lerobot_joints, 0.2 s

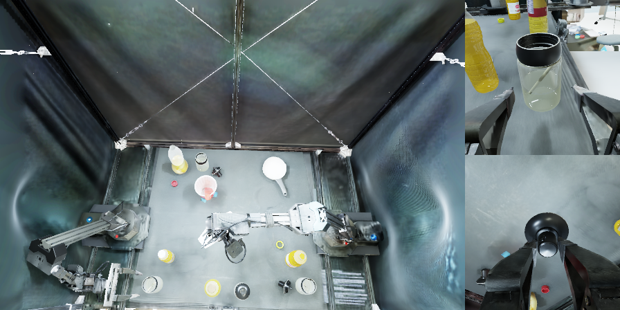R joints 5 34 -43 0 99 -127, -44 49 197, 0 -1 -100, -67 74 -1, 21. L joints -116 29 49 -117 -88 13, -233 362 63, 0 -99 -14, -100 1 -2, 66. Camera -221 8 1250, 44 -1 -90, 3 -100 2
{"right_j1.pos": 4.7, "right_j2.pos": 34.1, "right_j3.pos": -43.4, "right_j4.pos": 0.4, "right_j5.pos": 98.7, "right_j6.pos": -126.5, "right_grip.pos": 31, "left_j1.pos": -115.7, "left_j2.pos": 28.8, "left_j3.pos": 48.6, "left_j4.pos": -117.2, "left_j5.pos": -88.2, "left_j6.pos": 13.1, "left_grip.pos": 98}

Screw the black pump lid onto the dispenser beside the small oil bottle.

{"right_j1.pos": 4.3, "right_j2.pos": 34.0, "right_j3.pos": -43.5, "right_j4.pos": 0.4, "right_j5.pos": 99.1, "right_j6.pos": -127.0, "right_grip.pos": 0, "left_j1.pos": -115.1, "left_j2.pos": 27.4, "left_j3.pos": 48.9, "left_j4.pos": -117.1, "left_j5.pos": -88.2, "left_j6.pos": 12.6, "left_grip.pos": 100}
